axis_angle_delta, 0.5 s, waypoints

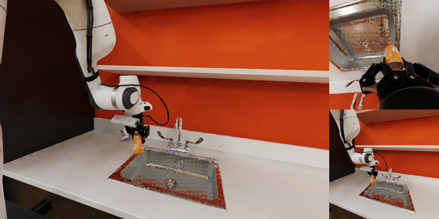R 555 -60 114, 24 -5 -97, 17 98 -1, 57. Camera -101 -364 414, 95 25 -17, 26 -96 6

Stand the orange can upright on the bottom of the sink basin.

position: -4.8 -6.7 -2.2; rotation: 0.36 -0.81 -0.47 0.8; gripper: 1.7
